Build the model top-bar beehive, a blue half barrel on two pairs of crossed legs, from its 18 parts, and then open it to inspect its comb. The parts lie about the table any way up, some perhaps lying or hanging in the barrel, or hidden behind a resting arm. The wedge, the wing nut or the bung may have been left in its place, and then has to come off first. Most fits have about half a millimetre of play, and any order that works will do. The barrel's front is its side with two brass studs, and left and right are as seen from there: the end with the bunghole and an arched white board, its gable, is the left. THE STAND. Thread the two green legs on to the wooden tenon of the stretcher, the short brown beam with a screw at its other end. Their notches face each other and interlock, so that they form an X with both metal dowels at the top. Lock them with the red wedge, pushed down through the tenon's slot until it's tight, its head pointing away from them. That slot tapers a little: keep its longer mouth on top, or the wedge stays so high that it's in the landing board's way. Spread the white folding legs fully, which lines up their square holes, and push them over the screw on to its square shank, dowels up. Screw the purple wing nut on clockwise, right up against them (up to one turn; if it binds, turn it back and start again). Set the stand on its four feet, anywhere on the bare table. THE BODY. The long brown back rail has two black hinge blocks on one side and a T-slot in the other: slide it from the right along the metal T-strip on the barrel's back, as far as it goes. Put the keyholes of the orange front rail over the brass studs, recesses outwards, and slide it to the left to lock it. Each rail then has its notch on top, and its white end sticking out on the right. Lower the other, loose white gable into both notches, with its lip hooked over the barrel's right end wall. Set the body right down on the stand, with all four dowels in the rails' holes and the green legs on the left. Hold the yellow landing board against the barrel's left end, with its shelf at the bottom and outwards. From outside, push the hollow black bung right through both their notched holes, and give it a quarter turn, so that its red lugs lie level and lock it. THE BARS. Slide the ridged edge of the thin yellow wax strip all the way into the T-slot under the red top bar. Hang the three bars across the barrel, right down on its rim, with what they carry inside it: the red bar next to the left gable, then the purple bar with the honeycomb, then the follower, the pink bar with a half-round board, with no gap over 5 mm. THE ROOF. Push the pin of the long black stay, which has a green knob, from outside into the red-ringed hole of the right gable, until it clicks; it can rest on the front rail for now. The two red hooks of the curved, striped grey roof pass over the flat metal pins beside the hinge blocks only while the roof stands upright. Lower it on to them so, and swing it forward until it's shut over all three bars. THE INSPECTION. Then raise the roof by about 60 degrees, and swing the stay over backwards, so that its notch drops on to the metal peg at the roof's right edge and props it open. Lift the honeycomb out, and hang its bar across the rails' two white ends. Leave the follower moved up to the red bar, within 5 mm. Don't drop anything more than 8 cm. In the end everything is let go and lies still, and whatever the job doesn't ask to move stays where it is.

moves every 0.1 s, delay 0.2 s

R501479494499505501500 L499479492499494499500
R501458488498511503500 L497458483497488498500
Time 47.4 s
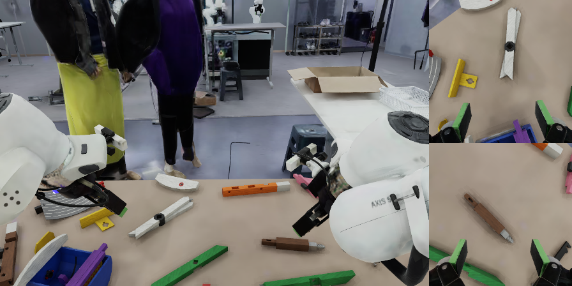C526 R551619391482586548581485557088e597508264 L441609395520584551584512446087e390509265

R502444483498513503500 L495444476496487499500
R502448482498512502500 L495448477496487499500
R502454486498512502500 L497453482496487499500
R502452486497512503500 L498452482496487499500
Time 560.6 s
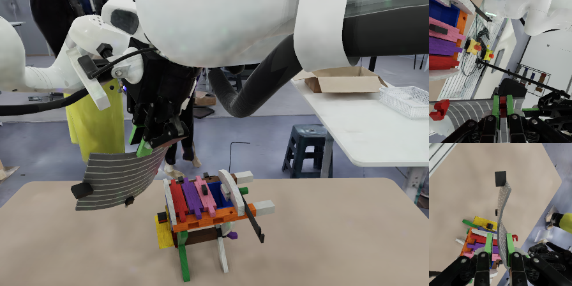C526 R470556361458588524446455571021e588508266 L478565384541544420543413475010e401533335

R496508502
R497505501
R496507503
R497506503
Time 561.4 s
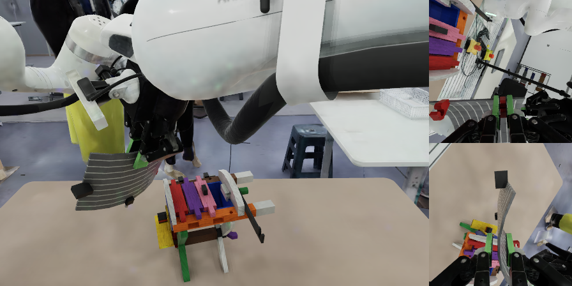C526 R468563363458587525446454570021e587508269 L478564384541544420543413475010e401533335

R498503501
hold
R500500500500501500480
R500500501500501500480
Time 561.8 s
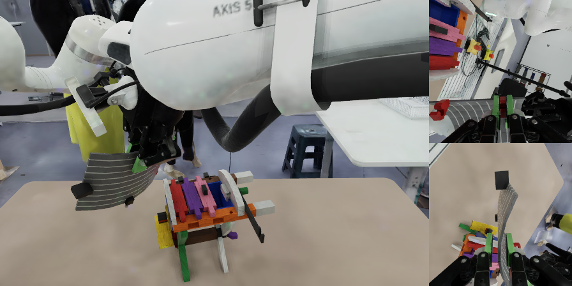C526 R467564363458587525446454570021e587508270 L478564384541544420543413475010e401533335

R500500500500500500482
R500499500500500500492
hold
hold
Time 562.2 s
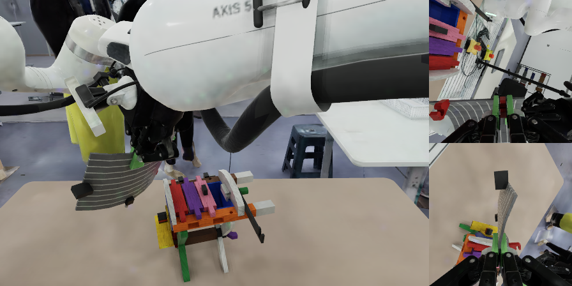C526 R467564363458587525447454571004e586508270 L478564384541544420543413475010e401533335

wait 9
L500500500500500500514
L500500500500500500510
L500500500500500500510
hold
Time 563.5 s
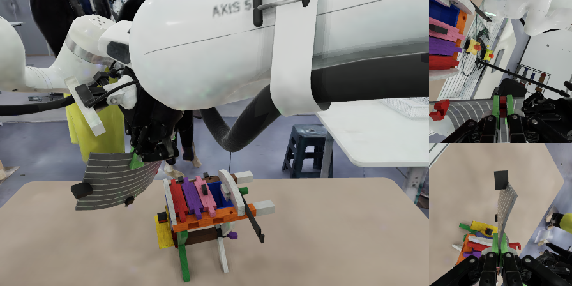C526 R467564363458587525447454571004e586508270 L478564384541543420543413475019e401533335

hold
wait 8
L497497506
L494494512
L492493515
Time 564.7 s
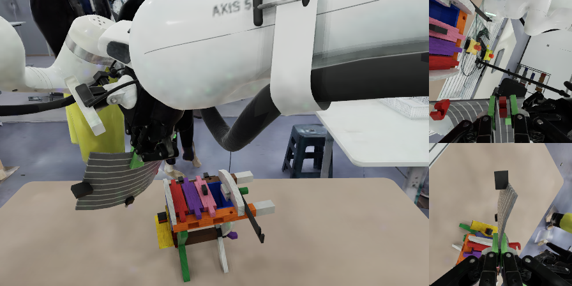C526 R467564363458587525447454571004e586508269 L478564384542544420543413475021e401535336

L493495513
L496495509
L498497505
L498498504
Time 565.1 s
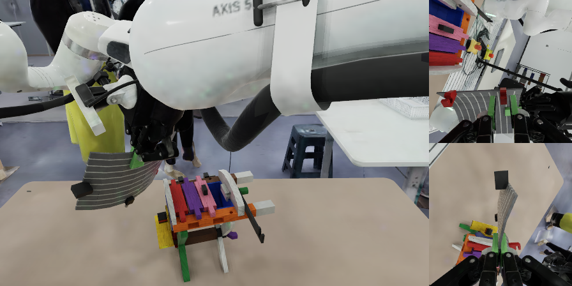C526 R467564363458587525447454571004e586508269 L475561389542543420542413475021e402539340

L498499504
L497497506
L497497506
L497497506
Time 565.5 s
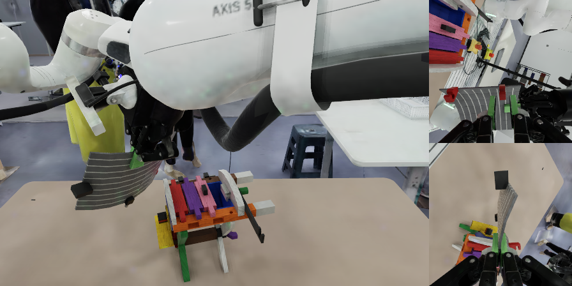C526 R467564363458587525447454571004e586508269 L474560391542543420543413475021e402543343

L499499504
hold
hold
hold
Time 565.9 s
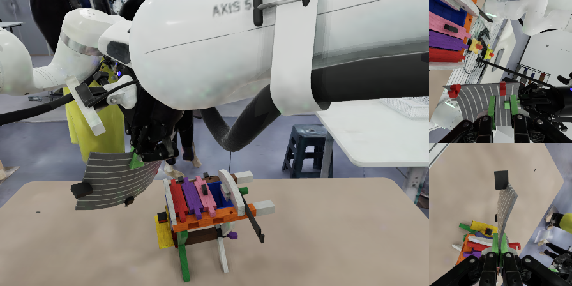C526 R467564363458587525447454571004e587508269 L473560393542543420543413475021e403546345

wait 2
R510495504507504500497
R520490509514508499497
R528488508517511499497
R526490507516511499497
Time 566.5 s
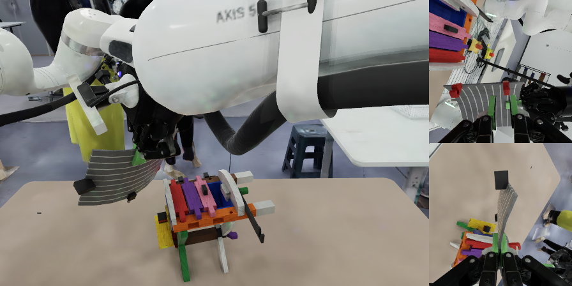C526 R469562365459585532449449570004e587508267 L473560393541543420543413475021e403546345

R528489510516510501497
R530490508516510502497
R534492504515510504497
R535495503514510505497
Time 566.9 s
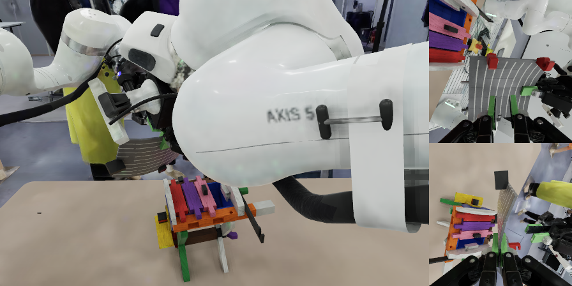C526 R482556369465573559461431562004e591511249 L474560393541543420543413475021e403546345

R524499503509506503497
R524504503506506504497
R527506503504507507497
R537508503506508508497
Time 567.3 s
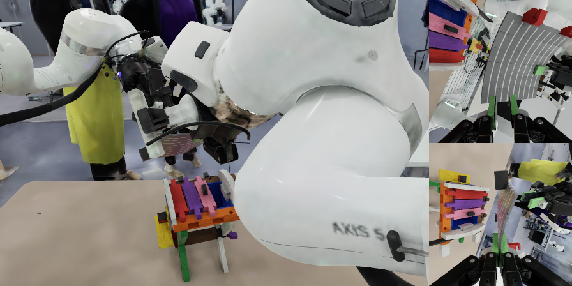C526 R494555369468562572472421555004e593516235 L474560393541543420543413475021e403546345

R534513501502508509497
R531515504499509510497
R525513506498508508497
R523512508496509509497
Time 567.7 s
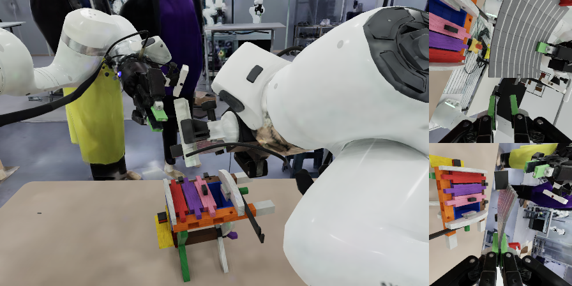C526 R507559371470555578488417554004e594519228 L474560393541543420543413475021e403546345

R523512509494510511497
R520509514492510512497
R514507516491510512497
R504502519490510511497
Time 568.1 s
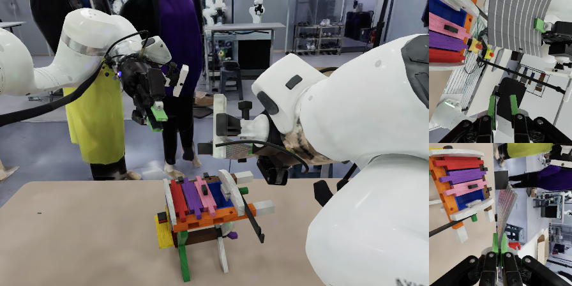C526 R519565375473557578512422561004e594520228 L474560393541543420543413475021e403546345

R501499520489510510497
R493496519489508510497 L487494496506496498500
R489495518489507509497 L474487492511493497500
R489496514492505506497 L471486489511492498500
